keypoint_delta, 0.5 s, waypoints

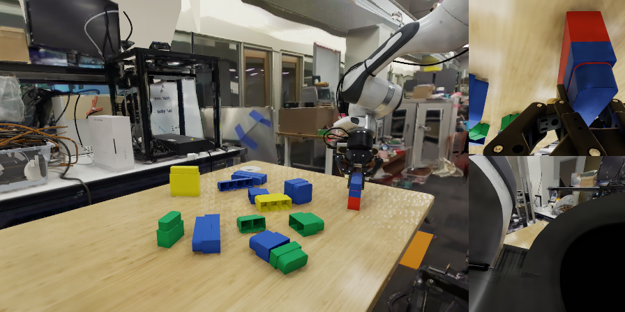R 362 259 759, -26 79 -55, 90 -1 -44, 31. Camera 316, 0 21 98, 100 1 0

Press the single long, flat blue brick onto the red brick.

R500499500464500516536499481
